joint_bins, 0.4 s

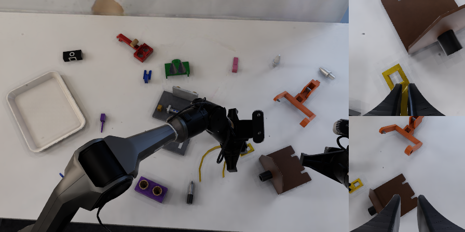R joints -10 49 -46 -1 55 1, 225 -317 247, 60 -8 -80, -12 -99 1, 17. L joints -52 132 -104 -28 46 58, 294 -165 63, -2 -49 -87, -100 4 0, 7. Camera -1 -14 873, 43 4 -90, 6 -100 -2

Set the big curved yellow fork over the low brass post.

128 128 128 128 128 128 41 128 128 128 128 128 128 0
